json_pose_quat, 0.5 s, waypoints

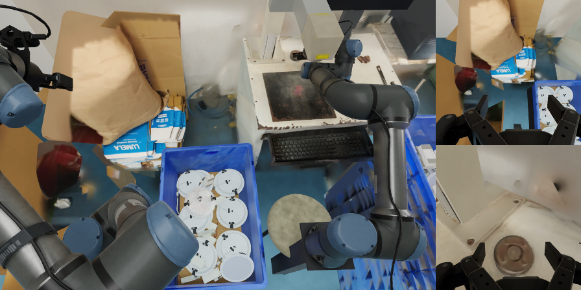R 953 -440 42, 62 54 -57, 66 -75 0, 87. L 376 456 428, 47 2 -88, 2 -100 -1, 87. Camera -143 6 1007, 49 -1 -87, -2 -100 0
{"right": {"position": [0.953, -0.440, 0.042], "rotation": [0.163, -0.830, -0.312, -0.432], "gripper": 0.087}, "left": {"position": [0.376, 0.456, 0.428], "rotation": [0.006, -0.970, -0.008, -0.245], "gripper": 0.087}}

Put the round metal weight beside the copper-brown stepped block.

{"right": {"position": [0.962, -0.432, 0.011], "rotation": [0.162, -0.832, -0.310, -0.431]}}
